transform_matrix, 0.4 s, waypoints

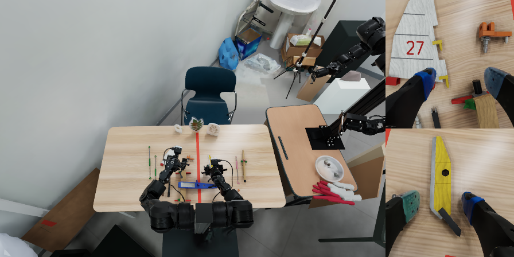R 361 -113 14, 72 7 -69, 10 -99 1, 46. L 375 112 88, 48 -12 -87, -24 -97 0, 56. Camera -97 46 1329, 49 -3 -87, -4 -100 1
right matrix: 0.682 0.102 0.725 0.361 0.075 -0.995 0.070 -0.113 0.728 0.007 -0.686 0.014; gripper: 0.046
left matrix: 0.844 -0.240 0.479 0.375 -0.210 -0.971 -0.116 0.112 0.493 -0.003 -0.870 0.088; gripper: 0.056

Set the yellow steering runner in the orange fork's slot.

right matrix: 0.666 0.087 0.741 0.369 0.052 -0.996 0.071 -0.113 0.744 -0.008 -0.668 0.017; gripper: 0.002
